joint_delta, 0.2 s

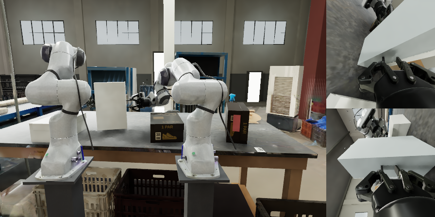R joints 16 64 -6 -62 83 71 145, 581 105 197, -53 85 1, -6 -2 -100, 44. L joints 15 43 11 -83 -48 69 -90, 550 331 197, -34 -86 -39, -65 -9 75, 44. Camera -883 -130 437, 98 -2 -19, -2 -100 0

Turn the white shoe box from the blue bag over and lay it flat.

R512554523557519511494499 L483528479516487499492501
